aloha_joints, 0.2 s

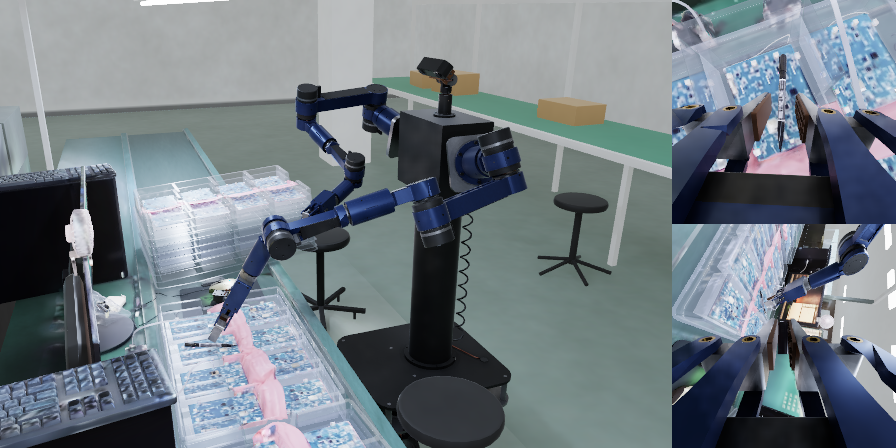R joints -3 81 -94 0 59 6, 489 127 248, 76 60 -23, 11 23 97, 10. L joints 12 62 -25 61 -47 -159, 774 351 91, 45 -19 -87, -39 -92 0, 26. Camera 932 1681 859, -32 -88 -34, -94 34 0
[0.211, 1.085, -0.435, 1.063, -0.819, -2.772, 0.35, -0.049, 1.422, -1.633, -0.006, 1.037, 0.109, 0.13]

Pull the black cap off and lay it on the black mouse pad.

[0.214, 1.089, -0.428, 1.066, -0.820, -2.771, 0.37, -0.051, 1.426, -1.625, 0.001, 1.038, 0.111, 0.00]
